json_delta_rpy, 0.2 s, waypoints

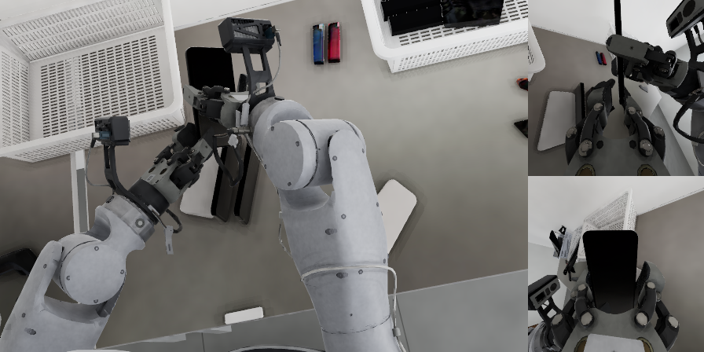R 498 29 216, 58 68 -45, 32 -70 -64, 84. L 429 35 206, 82 -52 -24, -26 -72 65, 8. Camera 153 -196 890, 29 19 -94, 6 -98 -19

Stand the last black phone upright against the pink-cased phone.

{"right": {"position": {"x": -1.5, "y": -3.0, "z": 2.8}, "rotation": {"roll": 0.2, "pitch": 0.0, "yaw": 0.0}, "grip": 0.82}, "left": {"position": {"x": 0.6, "y": 0.7, "z": -0.2}, "grip": 0.00}}
